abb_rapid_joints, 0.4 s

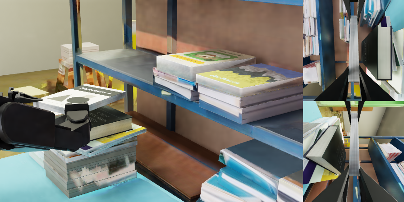R joints -8 9 34 -62 78 -26 -37, 380 35 293, 43 90 -1, 1 1 100, 20. L joints -13 -26 -29 78 -72 35 -1, 326 179 294, 92 -39 -1, -1 0 -100, 20. Camera -187 -1106 709, 57 77 -29, 80 -60 0
T_ROB_R: MoveAbsJ [-7.6,8.6,33.6,-61.6,77.5,-25.6,-36.5], vmax, fine, tool0;
T_ROB_R: g_MoveTo 19.8;
T_ROB_L: MoveAbsJ [-12.9,-25.6,-29.5,77.8,-71.6,34.6,-1.2], vmax, fine, tool0;
T_ROB_L: g_MoveTo 19.8;

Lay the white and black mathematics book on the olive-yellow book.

T_ROB_R: MoveAbsJ [-5.8,11.4,32.8,-68.0,76.3,-22.3,-35.3], vmax, fine, tool0;
T_ROB_R: g_MoveTo 8.6;
T_ROB_L: MoveAbsJ [-12.8,-25.6,-29.9,81.9,-72.7,31.1,-1.5], vmax, fine, tool0;
T_ROB_L: g_MoveTo 8.7;
